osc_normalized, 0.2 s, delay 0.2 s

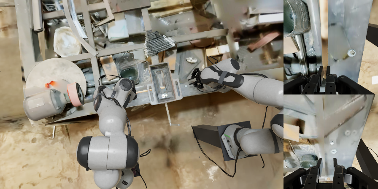R 402 -166 65, -4 44 -90, -100 -4 2, 27. L 396 341 35, -2 25 -97, -100 -1 2, 11. Camera 230 204 1361, 11 -2 -99, -17 -99 0

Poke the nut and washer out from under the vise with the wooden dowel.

[-0.004, -0.008, -0.016, -0.142, -0.008, -0.009, 0.41, -0.002, 0.176, 0.000, 0.004, -0.001, 0.011, 0.99]
